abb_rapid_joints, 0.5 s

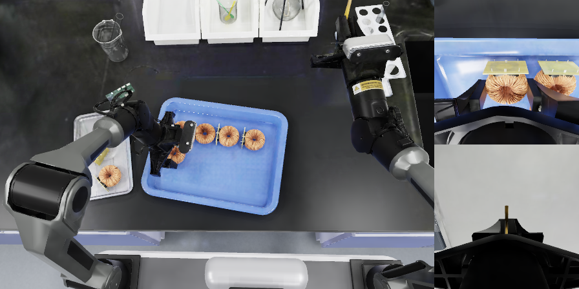R joints 17 88 -48 16 -40 -11, 453 -196 317, 99 12 7, -12 99 1, 4. L joints -14 106 -57 -18 46 98, 301 174 29, -1 -22 -97, 99 -15 2, 53. Camera 2 4 856, 36 7 -93, 2 -100 -7
T_ROB_R: MoveAbsJ [17.3,88.0,-48.4,15.7,-39.8,-10.5], vmax, fine, tool0;
T_ROB_R: g_MoveTo 3.7;
T_ROB_L: MoveAbsJ [-13.6,105.9,-57.5,-18.2,45.7,97.9], vmax, fine, tool0;
T_ROB_L: g_MoveTo 53.2;

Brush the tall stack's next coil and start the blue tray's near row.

T_ROB_R: g_MoveTo 0.0;
T_ROB_L: MoveAbsJ [-14.1,106.5,-56.2,-17.5,45.1,98.9], vmax, fine, tool0;
T_ROB_L: g_MoveTo 12.8;
